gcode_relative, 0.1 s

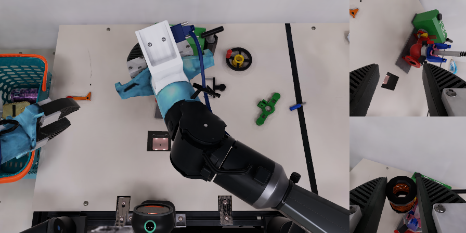R 365 28 305, 85 29 -44, 35 -93 6, 36. L 258 219 208, 61 -48 -63, 33 -57 75, 57. Camera 106 -15 709, 28 1 -96, 0 -100 -1

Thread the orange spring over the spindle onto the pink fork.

T1 G91 G1 X4.7 Y-3.6 Z-1.1 A0.1 B0.7 C-1.6 S0.0
T2 G91 G1 X0.0 Y0.0 Z0.0 A0.0 B0.0 C0.0 S58.2
